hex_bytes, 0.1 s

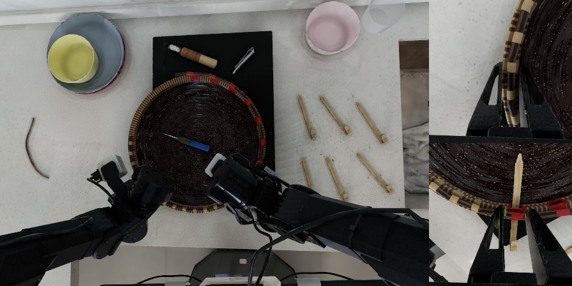R 5 617 -51, -22 96 15, 59 1 81, 21. L -239 658 -44, -25 88 40, 86 1 51, 14. Camera 706, -10 99 5, 100 10 0

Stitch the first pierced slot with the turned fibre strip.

8037FE82A800800800C66800800800800800800FFF
